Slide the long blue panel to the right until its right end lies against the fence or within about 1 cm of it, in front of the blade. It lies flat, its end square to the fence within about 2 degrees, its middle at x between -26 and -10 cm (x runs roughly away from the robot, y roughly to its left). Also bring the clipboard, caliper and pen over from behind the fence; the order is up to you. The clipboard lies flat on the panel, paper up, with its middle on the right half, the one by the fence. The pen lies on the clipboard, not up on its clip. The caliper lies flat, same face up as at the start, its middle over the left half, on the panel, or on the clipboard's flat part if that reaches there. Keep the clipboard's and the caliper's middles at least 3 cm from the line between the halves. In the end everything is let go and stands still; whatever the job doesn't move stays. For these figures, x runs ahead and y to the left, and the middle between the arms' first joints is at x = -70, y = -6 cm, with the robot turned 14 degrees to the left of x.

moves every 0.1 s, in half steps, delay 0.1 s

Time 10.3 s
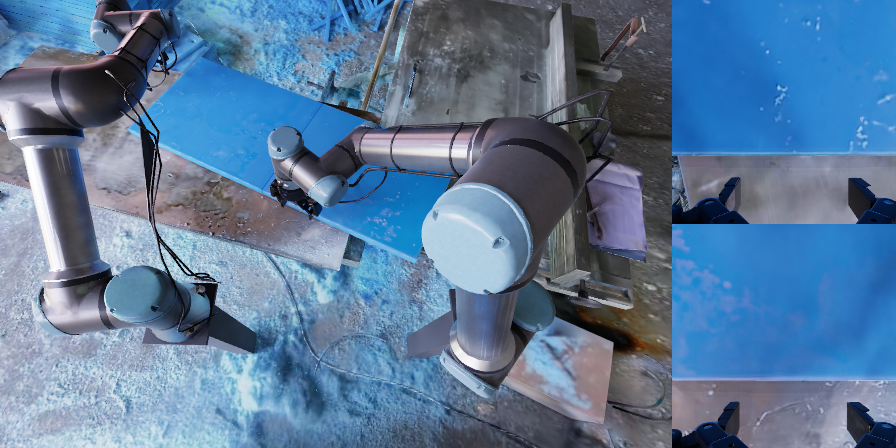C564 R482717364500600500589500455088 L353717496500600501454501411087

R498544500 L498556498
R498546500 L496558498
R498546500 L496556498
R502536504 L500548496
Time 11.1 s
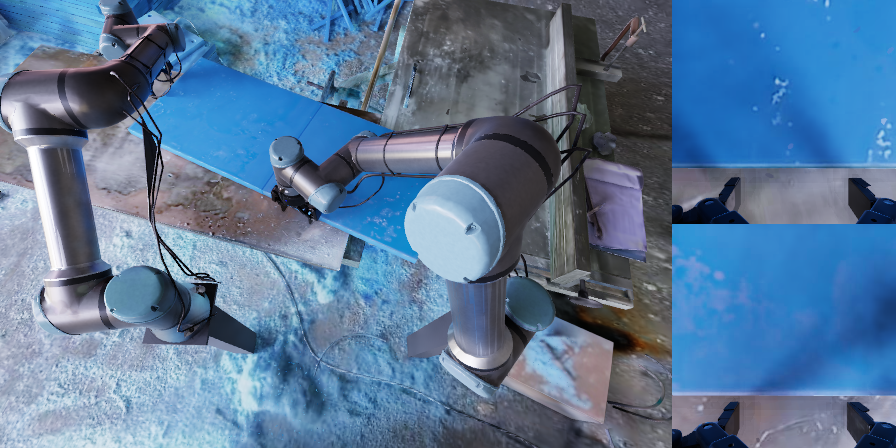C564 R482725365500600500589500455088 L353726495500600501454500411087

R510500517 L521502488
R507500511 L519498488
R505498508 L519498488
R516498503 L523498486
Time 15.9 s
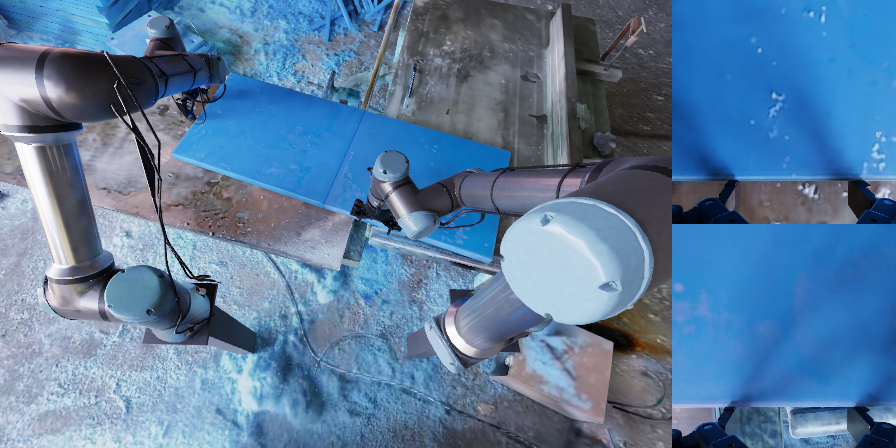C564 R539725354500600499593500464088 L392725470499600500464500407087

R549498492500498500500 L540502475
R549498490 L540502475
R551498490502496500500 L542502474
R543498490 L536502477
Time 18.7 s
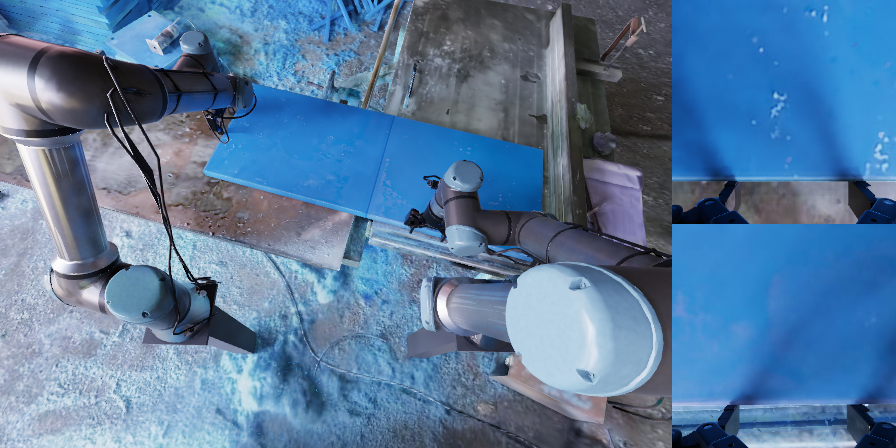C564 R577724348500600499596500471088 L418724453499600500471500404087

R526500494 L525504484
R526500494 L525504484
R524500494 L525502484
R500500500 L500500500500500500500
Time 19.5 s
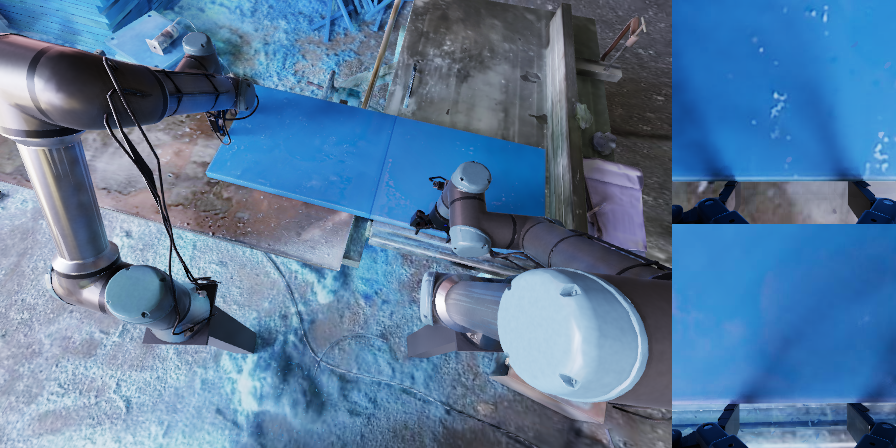C564 R581724347500600499596500471088 L419724452499600500471500404087

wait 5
R496500500 L500504496
R492500501 L500506496
R492500501 L503506494
R494500501 L509506493
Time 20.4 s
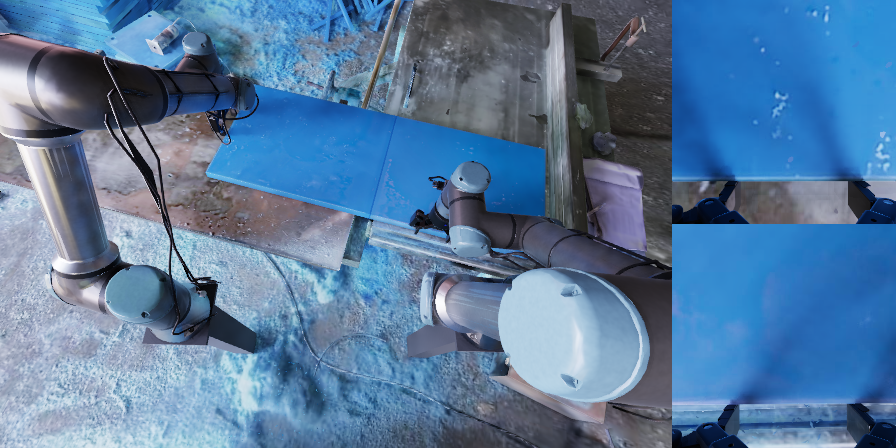C564 R580724347500600500596500471088 L419724452499600500471500404087

R502500498 L513504493
R510500497 L517502490500500498500
R512500497 L519500490
R516502497 L521498490
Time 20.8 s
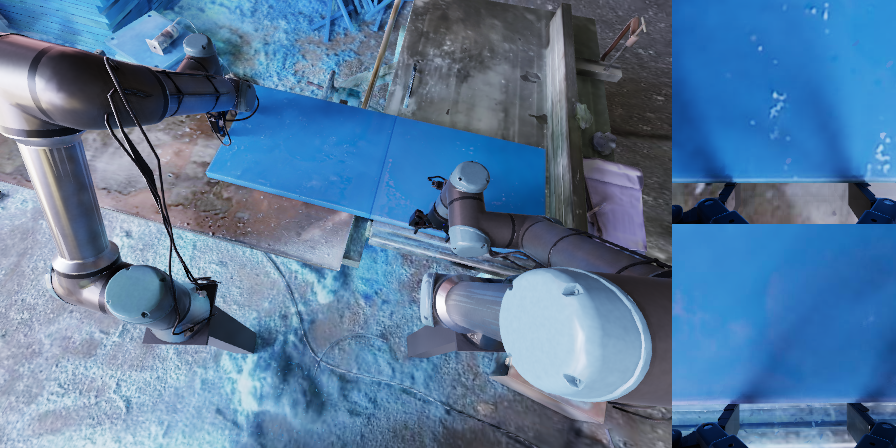C564 R580724347500600500596500471088 L419725451499600500472500404088

R518502494 L523498490
R518502494 L521496490
R518500494 L521496490
R518500494500498500500 L521496490500500498500
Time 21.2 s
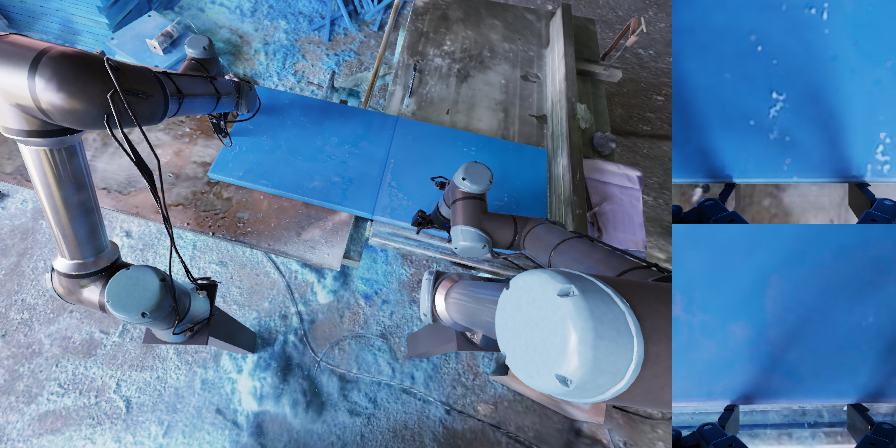C564 R582724347500600500596500471088 L421725450499600500472500404088

R516500495 L521496490
R516500495 L519498492
R514500495 L519498492
R512502497 L517498492
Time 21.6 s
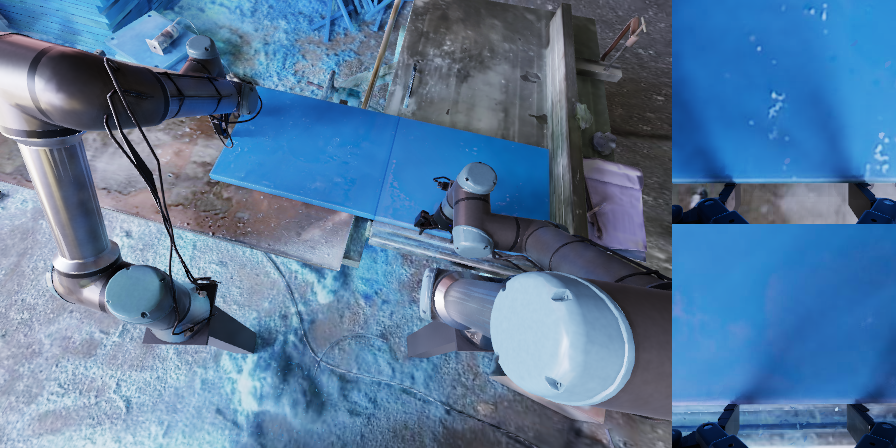C564 R584724346500600500596500472088 L422725449500600500472500404088

R512502497 L518498494
R510502497 L516496495
R510500497 L516496495
R510500497 L516496495500500500500
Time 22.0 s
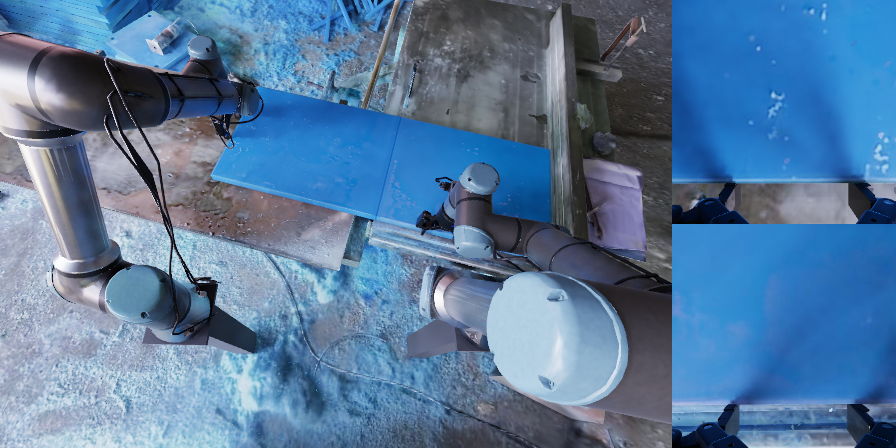C564 R585724346500600500596500472088 L423725449500600500472500404088

R510500497 L514498495
R510500497 L514498495
R510500497 L513498493
R510500495 L513498493
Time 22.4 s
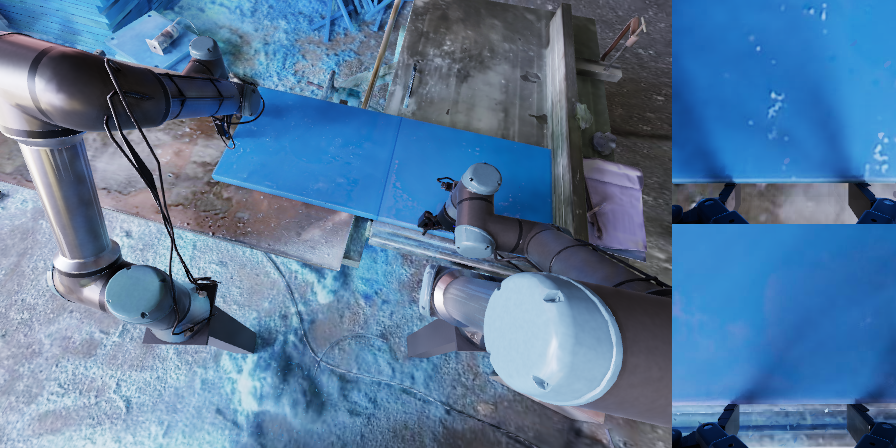C564 R586724346500600500596500472088 L424725448499600500472500404088

R510500495 L513498493
R510502495 L514496495
R508502495 L514496495
R506502497 L514496495
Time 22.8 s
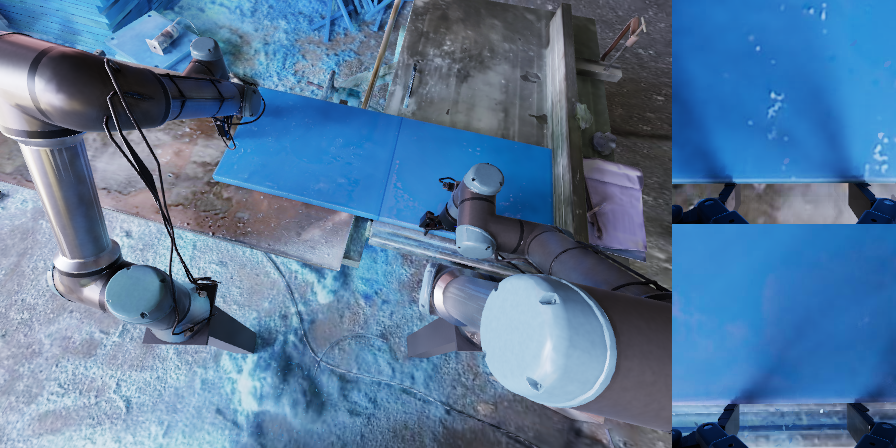C564 R587724346500600500596500472088 L424725448499600500473500404088

R504502498 L512496497
L512498497
L510498497
L510498497
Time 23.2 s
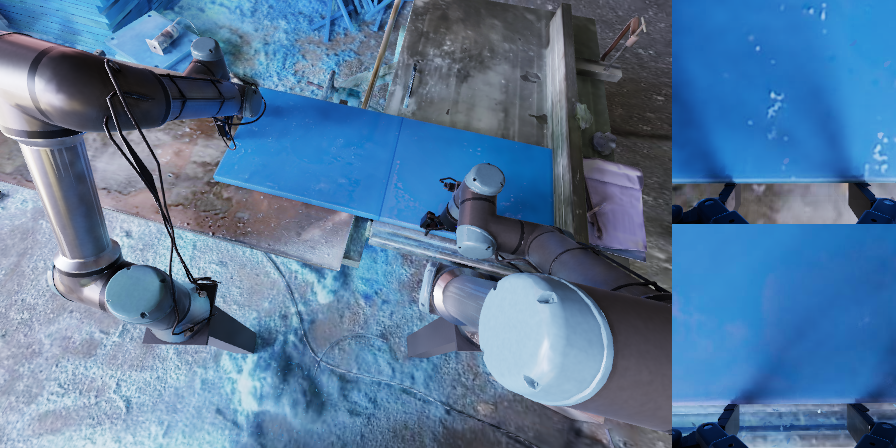C564 R588724346500600500596500472088 L425725448499600500473500404088

L508498497
L508498497
L508498497
L508498497
L508498497
L508498497
L508498497
L508498497
R497494494 L498494500
R497490490 L488494503
R497480488 L482482506
R497470490 L477472508
R497462492 L475462510
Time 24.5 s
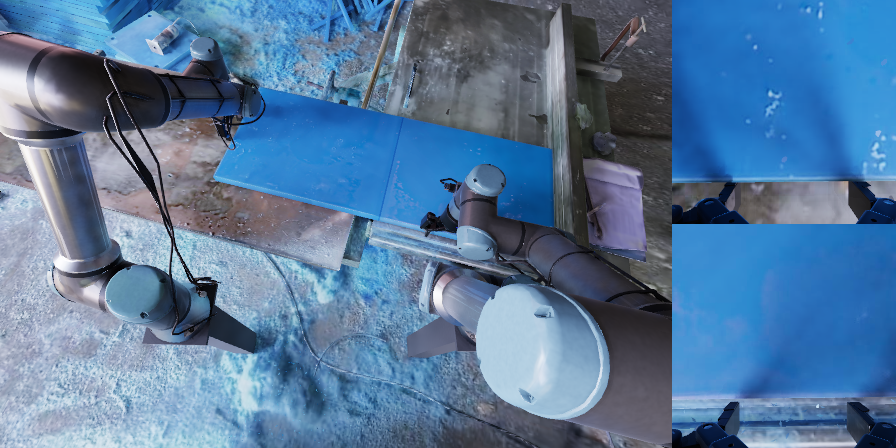C564 R588723345500600500596500472088 L424725448500600499472499404088

R497458494 L477458510
R500456496 L481454508
R500454498 L486450505
R500452498 L488448505
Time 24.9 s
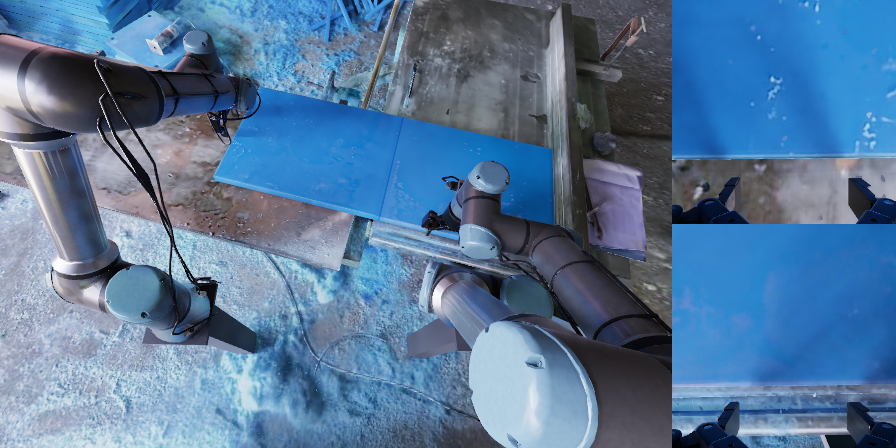C564 R588718344500600499596500472088 L421720449500600499472499404088

R500450500 L492446505
R500450500 L492446505
R500448500 L494446504
R500448500 L494446504
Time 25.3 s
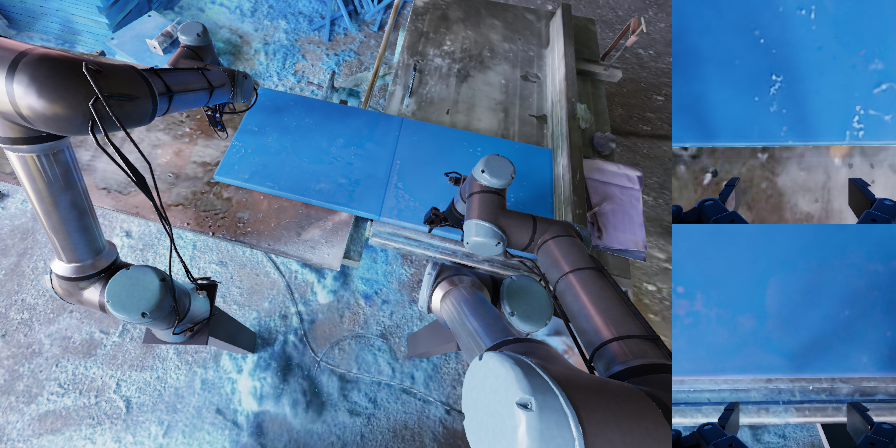C564 R587713343500600499596500472088 L420715449500600499472499404088

R500450500 L494446503
R500462500 L494458503
R500474500 L496470502
R500484500 L498482502
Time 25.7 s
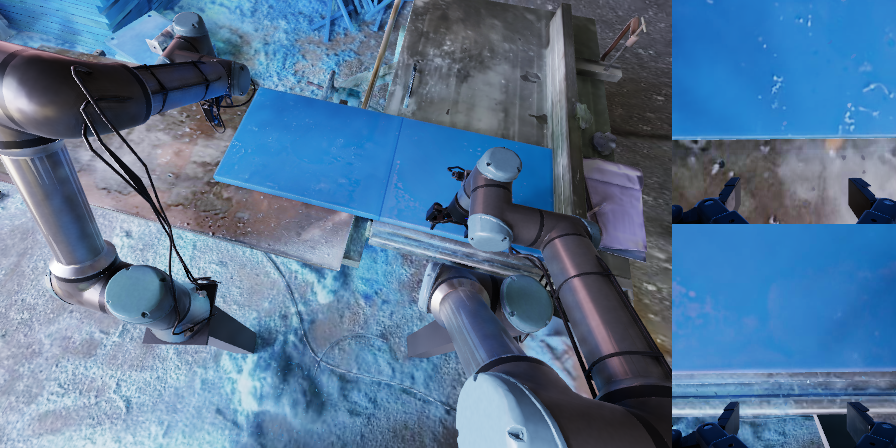C564 R587707343500600499596500472088 L420710449500600499472499404088

R500492500 L500488502
R500496502 L500492502
hold
hold
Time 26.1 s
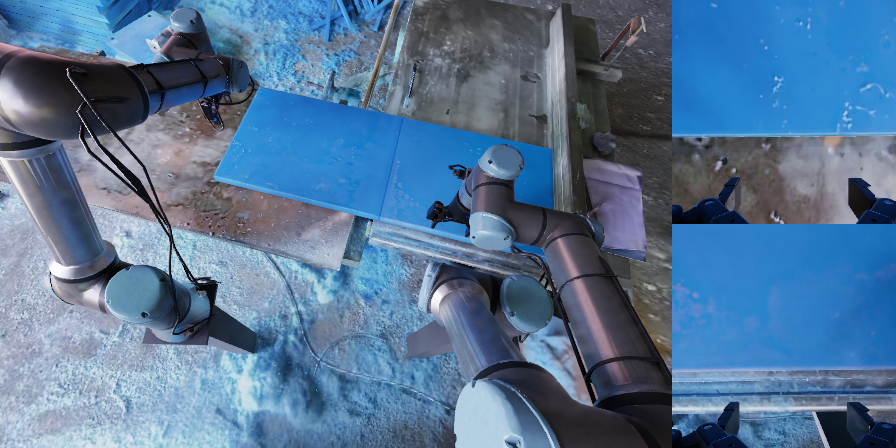C564 R587705343500600500596500472088 L419708449500600500472500404088

hold
hold
hold
hold
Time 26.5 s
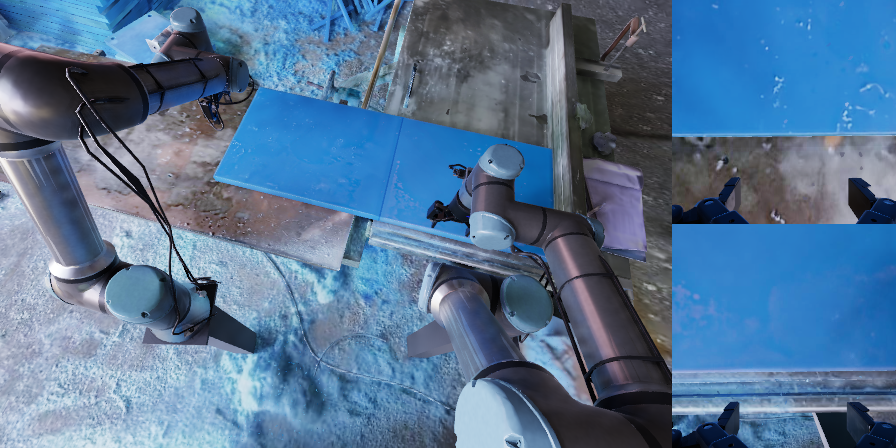C564 R587705344500600500596500472088 L419707450500600500472500404088

hold
hold
L500504498
L500504498
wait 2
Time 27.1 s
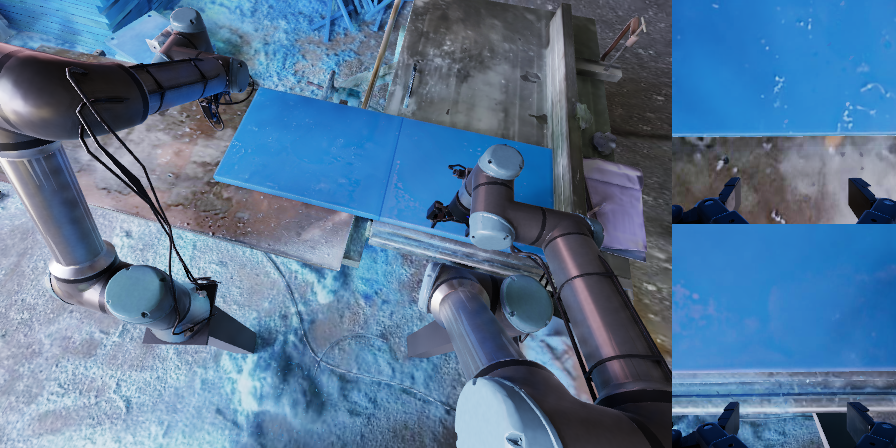C564 R587706344500600500596500472088 L419707450500600500472500404088

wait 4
R504496504
R513492515500504502500
R529482532501510506500
R551472554499518510500
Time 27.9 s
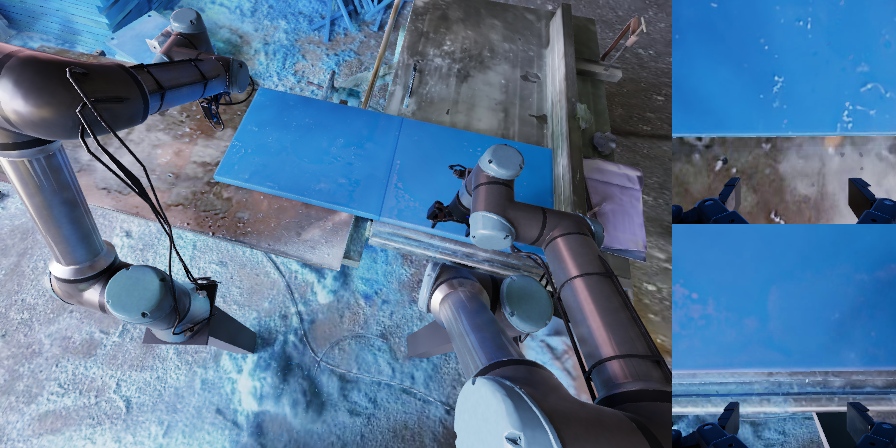C564 R588705344500600500596500471088 L419708449500600500472500404088

R574462572499526514500
R604452589500532518500
R637444601502540522500
R674438606504546524500
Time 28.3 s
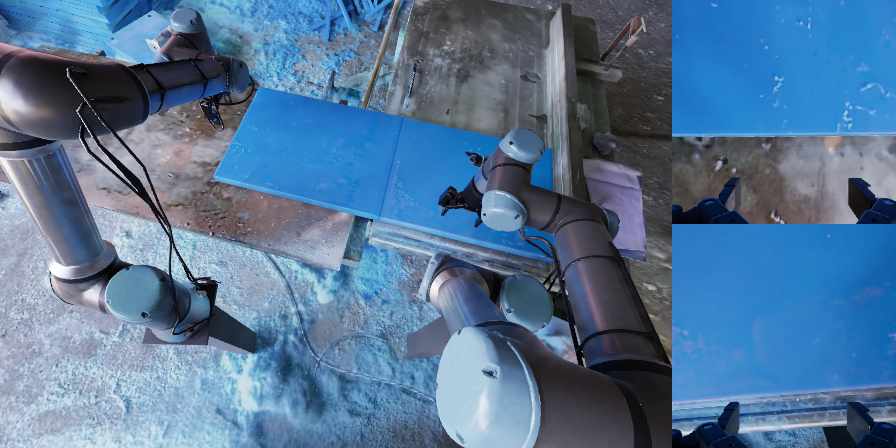C564 R596701352495600499593505463088 L419708449500600500472500404088

R709434603508552525500
R747432591510556527500
R700448563510544521500
R725450545512546521500
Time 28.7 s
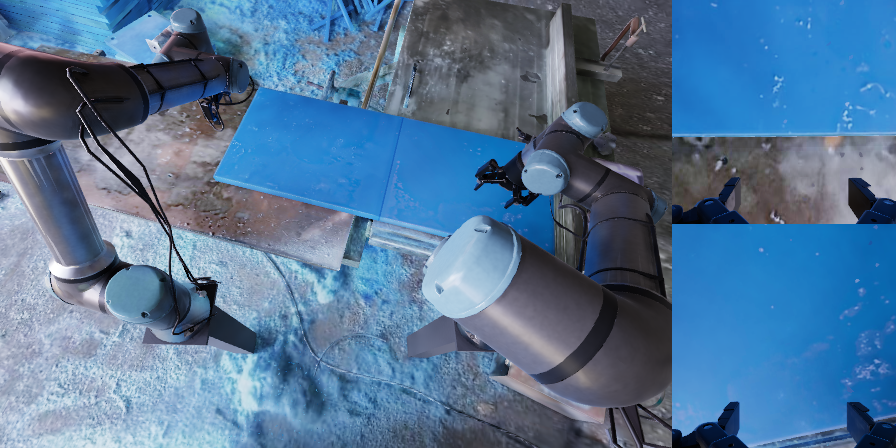C564 R619693364485599504582515445088 L419708449500600500472500404088

R749450523516550519500
R702462511513540515500
R734460490517544515500
R758460464519548514500
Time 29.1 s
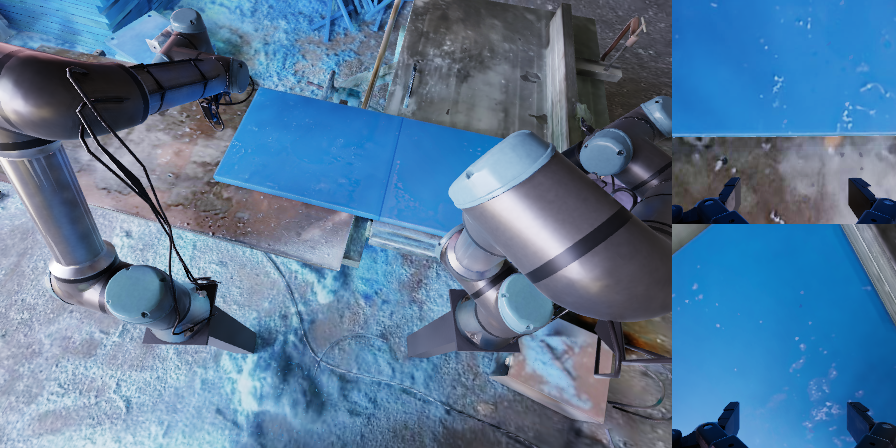C564 R645688368478597513569524431088 L419708449500600500472500404088

R708468464517538511500
R732468438519542510500
R741470409521544508500
R692476421516536505500
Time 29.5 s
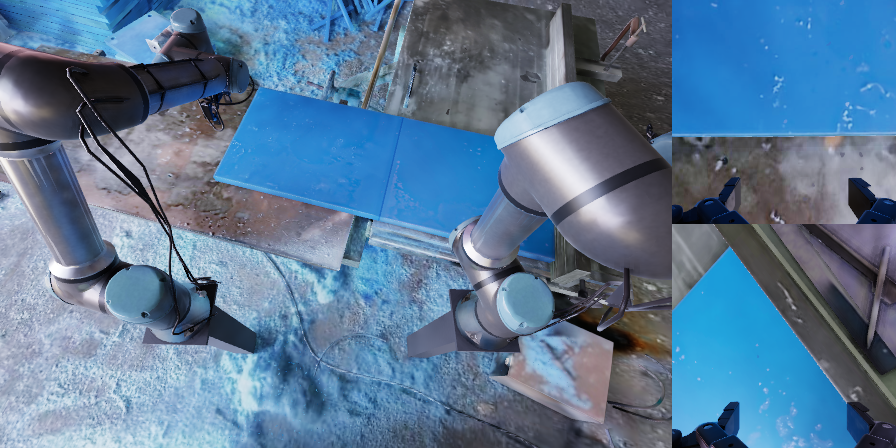C564 R673683364476594524554533423088 L419708449500600500472500404088

R702476398518538504500
R697478381518540502500
R697480365518540502500
R683484360518538500500
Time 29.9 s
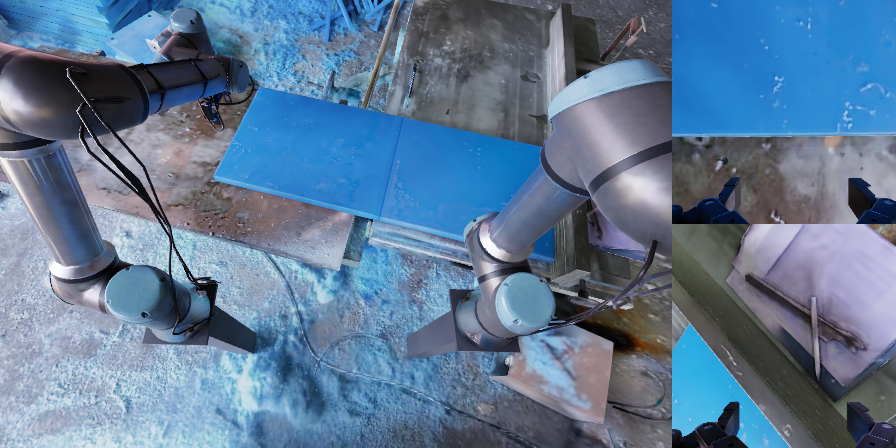C564 R697680353479592535540540418088 L419708449500600500472500404088

R652486371516532501500
R612492398512524499500
R572494432508516499500
R541498458504510500500
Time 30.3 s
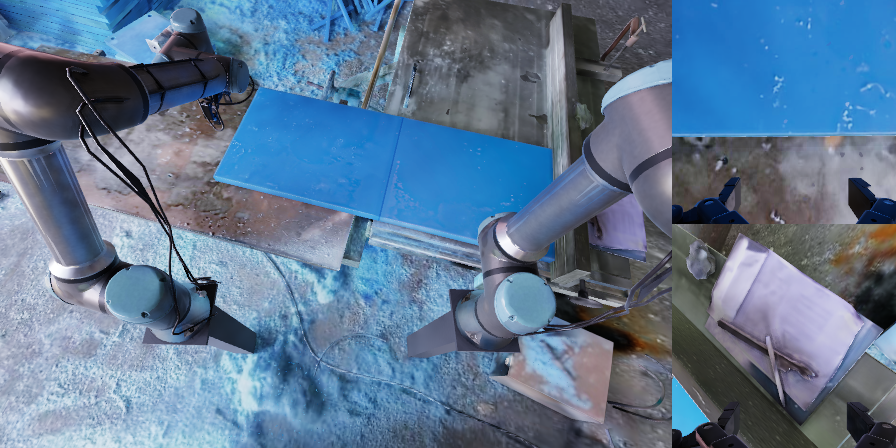C564 R716679338484589543528546416088 L419708449500600500472500404088

R522498478
R511500489
R508500495
R504500498
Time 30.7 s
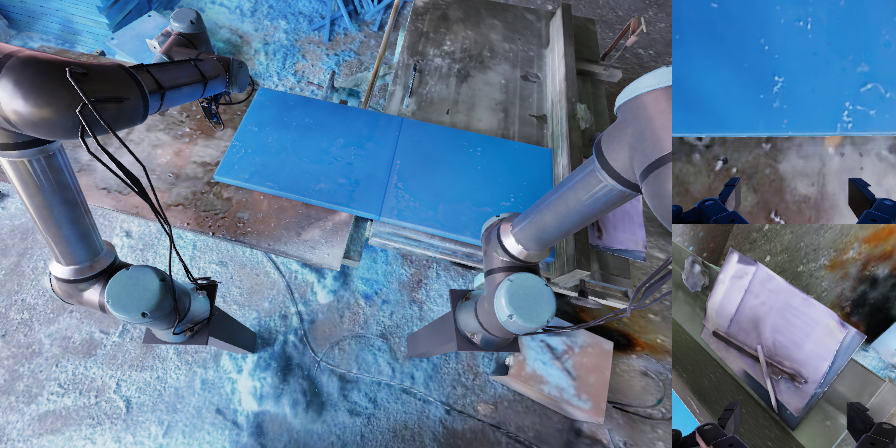C564 R720678334486588544526547415088 L419708449500600500472500404088

hold
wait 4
R500506500502498502500
R502520500509494507500
R506538499519490514500
